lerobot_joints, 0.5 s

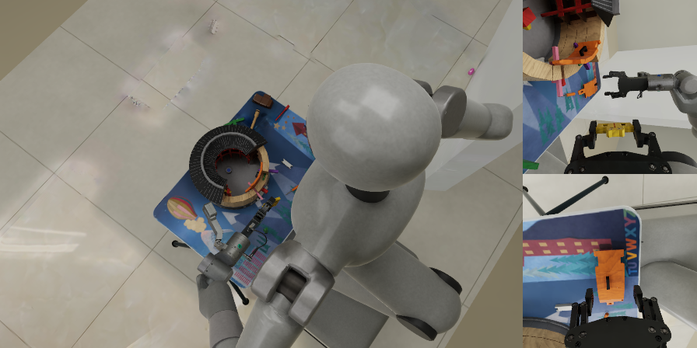R joints -32 37 -15 -109 133 -23 -61, 150 -236 67, 0 15 -99, -100 4 0, 56. L joints 7 45 45 -88 -78 36 -38, 186 41 168, 5 -96 -29, -6 -29 95, 49. Camera 14 285 1431, 19 -23 -95, -78 -63 0
{"right_j1.pos": -32.5, "right_j2.pos": 36.5, "right_j3.pos": -15.1, "right_j4.pos": -109.3, "right_j5.pos": 133.3, "right_j6.pos": -22.8, "right_j7.pos": -61.3, "right_grip.pos": 80, "left_j1.pos": 6.9, "left_j2.pos": 45.3, "left_j3.pos": 45.5, "left_j4.pos": -87.9, "left_j5.pos": -78.3, "left_j6.pos": 36.5, "left_j7.pos": -37.5, "left_grip.pos": 70}

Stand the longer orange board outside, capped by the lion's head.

{"right_j1.pos": -31.0, "right_j2.pos": 35.2, "right_j3.pos": -16.1, "right_j4.pos": -106.1, "right_j5.pos": 132.9, "right_j6.pos": -21.7, "right_j7.pos": -60.1, "right_grip.pos": 80, "left_j1.pos": 6.9, "left_j2.pos": 45.3, "left_j3.pos": 45.5, "left_j4.pos": -87.9, "left_j5.pos": -78.3, "left_j6.pos": 36.5, "left_j7.pos": -37.5, "left_grip.pos": 11}
